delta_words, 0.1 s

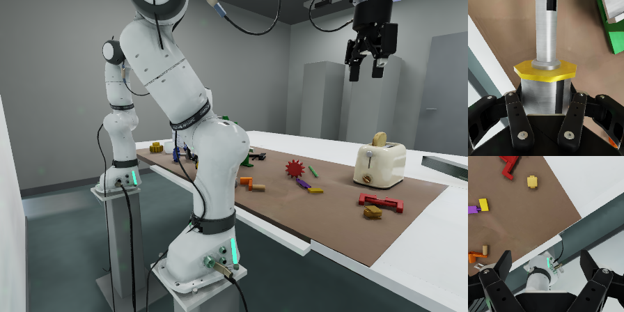R 309 -54 594, 0 100 0, 7 0 -100, 88. L -136 276 1030, 0 100 -1, 97 1 25, 57. Camera 327, 0 22 98, 100 0 0

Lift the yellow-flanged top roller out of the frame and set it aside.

R right 0 L right 6 down 17 near 3 tipaway 0 close 40
